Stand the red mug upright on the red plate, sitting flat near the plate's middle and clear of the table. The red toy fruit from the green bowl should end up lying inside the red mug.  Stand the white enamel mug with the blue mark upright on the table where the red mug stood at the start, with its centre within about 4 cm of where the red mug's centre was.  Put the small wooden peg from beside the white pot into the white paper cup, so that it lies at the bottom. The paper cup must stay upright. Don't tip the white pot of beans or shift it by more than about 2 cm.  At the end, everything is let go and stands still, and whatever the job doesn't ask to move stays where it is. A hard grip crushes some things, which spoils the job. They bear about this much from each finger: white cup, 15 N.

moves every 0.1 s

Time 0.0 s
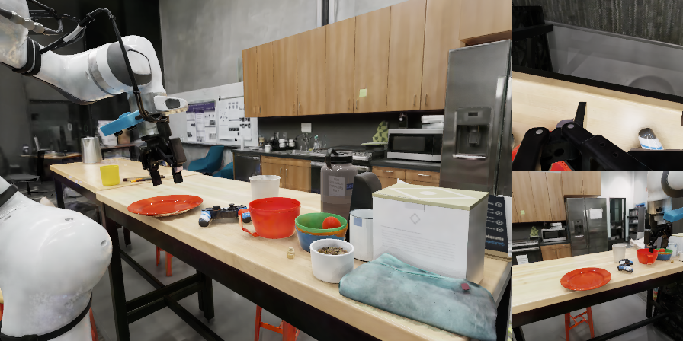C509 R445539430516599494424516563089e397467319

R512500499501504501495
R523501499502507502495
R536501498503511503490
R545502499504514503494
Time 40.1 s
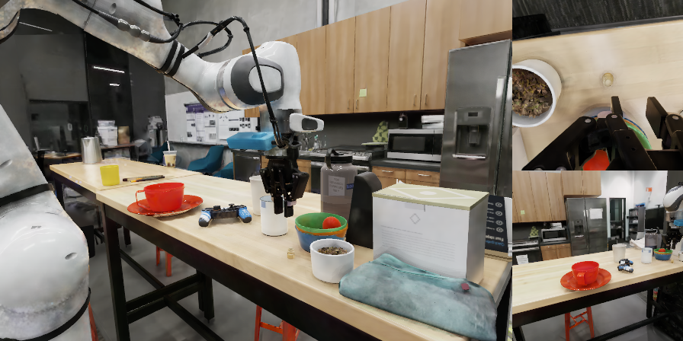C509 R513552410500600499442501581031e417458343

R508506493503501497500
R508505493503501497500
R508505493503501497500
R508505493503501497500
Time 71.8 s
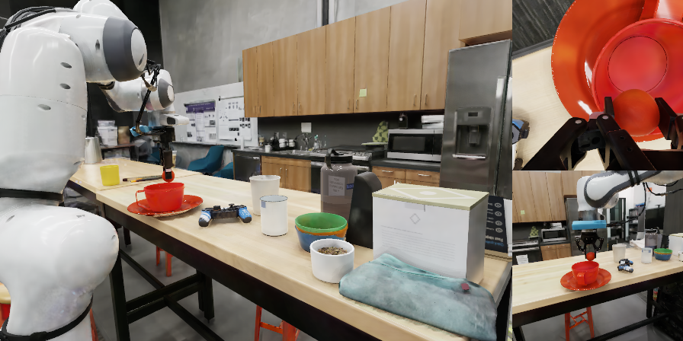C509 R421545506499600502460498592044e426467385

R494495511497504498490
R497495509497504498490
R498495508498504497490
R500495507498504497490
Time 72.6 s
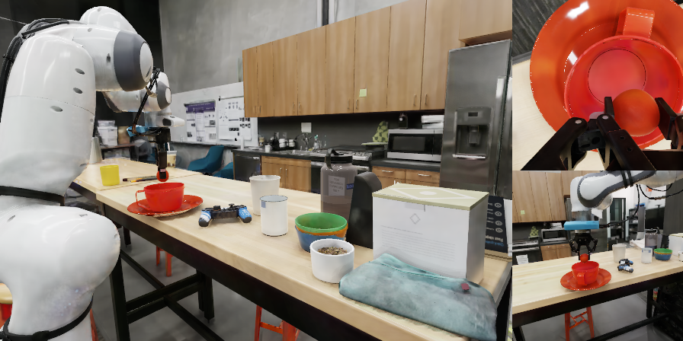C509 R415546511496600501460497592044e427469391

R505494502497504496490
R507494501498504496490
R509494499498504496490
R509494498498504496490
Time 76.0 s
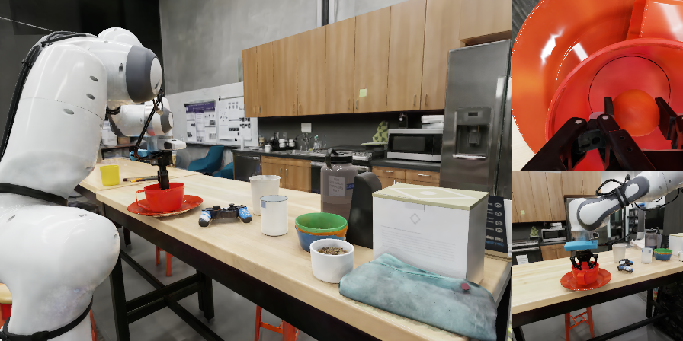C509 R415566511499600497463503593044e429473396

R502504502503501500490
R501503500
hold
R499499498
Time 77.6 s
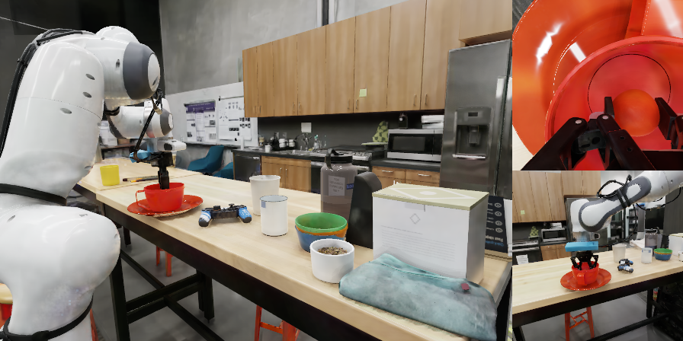C509 R416566511500600499464500593044e428472395

R500501501500499500510
R500501501500499500510
hold
hold
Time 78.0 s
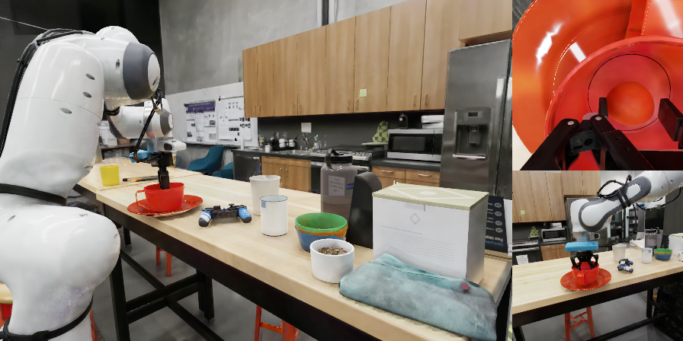C509 R416566511500600499464500593054e428472395

hold
hold
hold
hold
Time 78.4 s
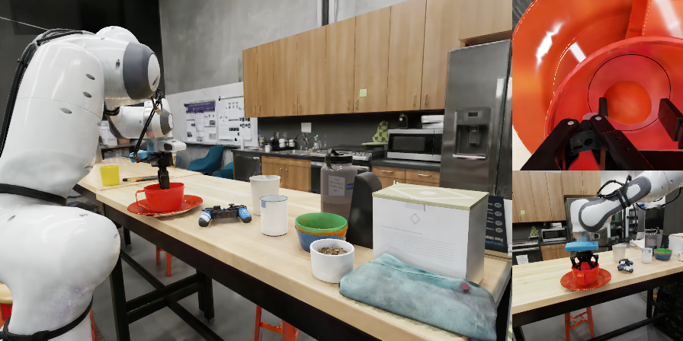C509 R416566511500600499463500593054e428472395

hold
hold
R500489501
R500477501
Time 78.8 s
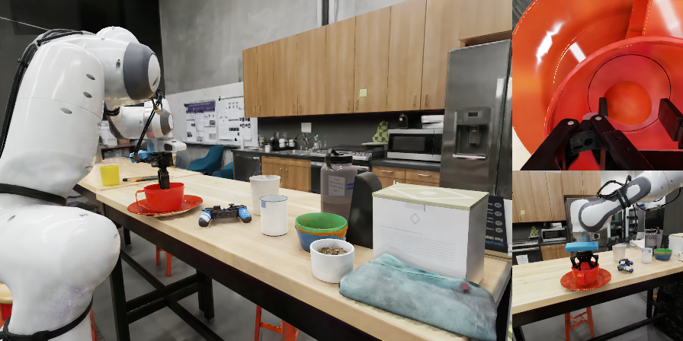C509 R416566512499600500463500593054e428472395

R500465501
R500455498
R499450494498500500508
R498448493498500500508
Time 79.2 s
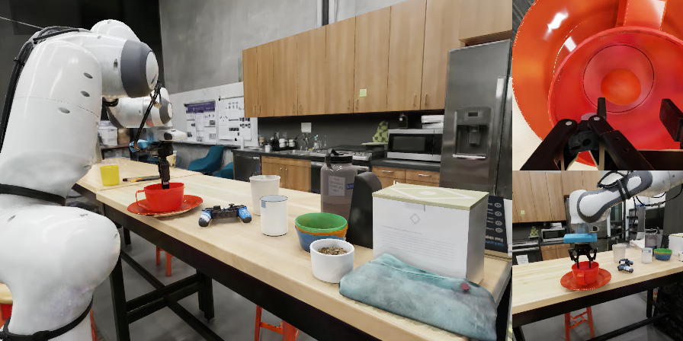C509 R416556513500600501463499593059e427472394

R498449492498501500520
R498451493497501500514
R499454493497501501524
R499456494497500501515
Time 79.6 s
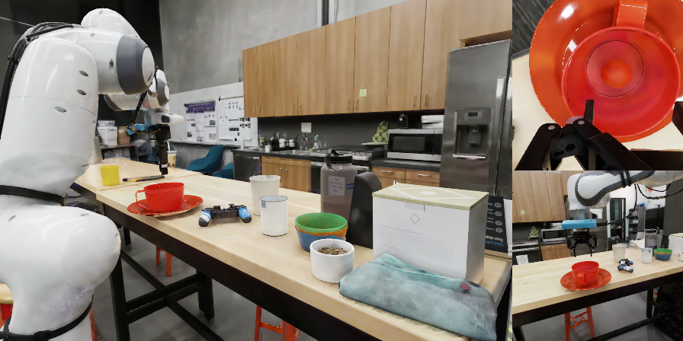C509 R416542513500600501463499593080e426470392

R499469494498500501513
R499480494498500501505
R499490493
R499495493497501500500
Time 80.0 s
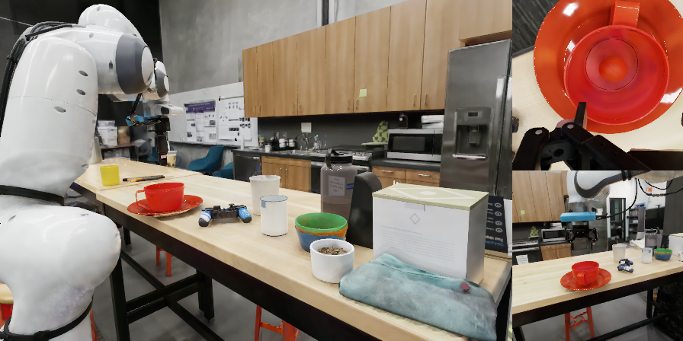C509 R416537513500600502463498593089e426470392

R499496493497501500500
R499496493497501500500
R500496495
R500497497
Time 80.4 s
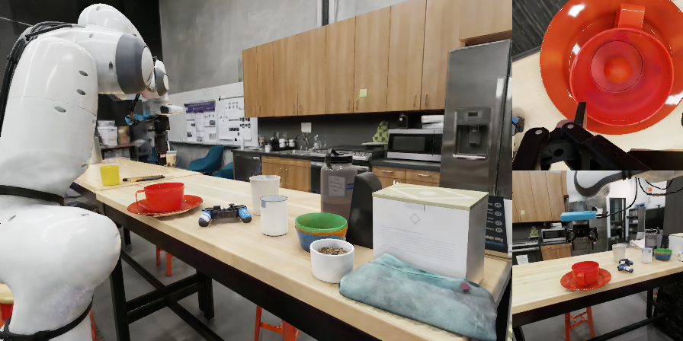C509 R416536512500600500463500593089e426470392

R500498499
hold
hold
hold
hold
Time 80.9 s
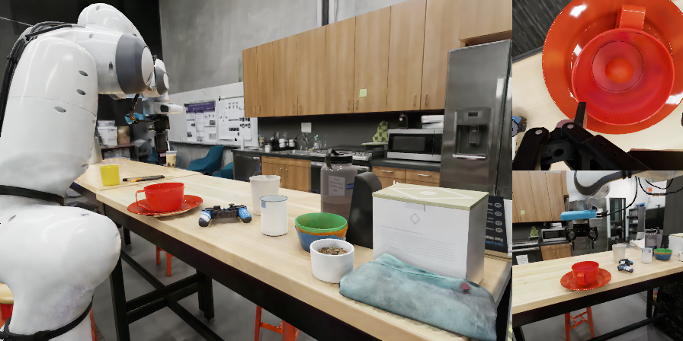C509 R416535511500600499463501593089e426470392

hold
hold
hold
hold
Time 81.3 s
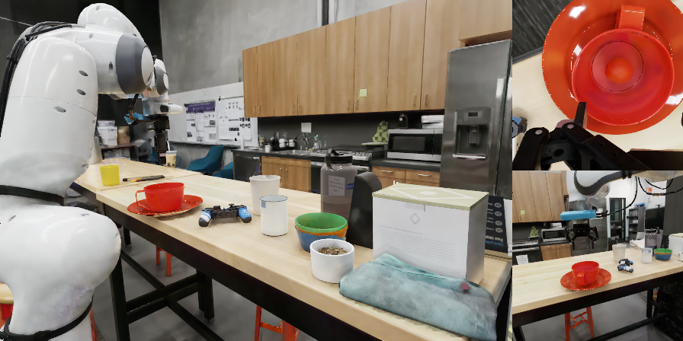C509 R416535511500600499464501593089e426470392

hold
hold
hold
hold
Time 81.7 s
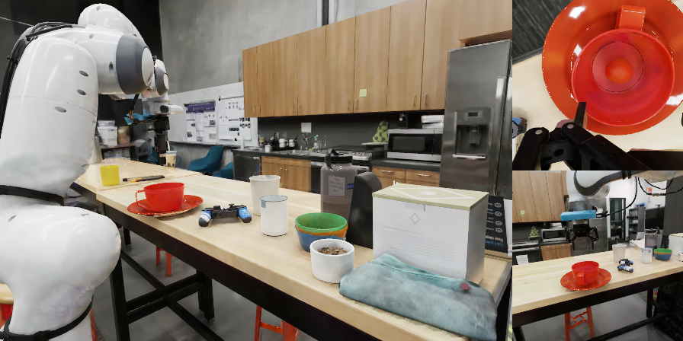C509 R416536511500600499464501593089e426470392

hold
hold
hold
hold
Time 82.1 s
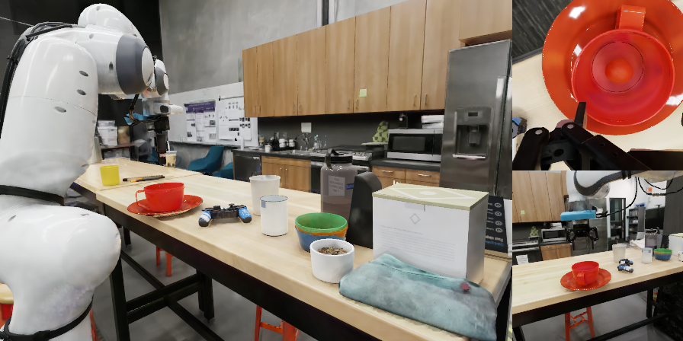C509 R416536512500600499464501593089e426470392

done
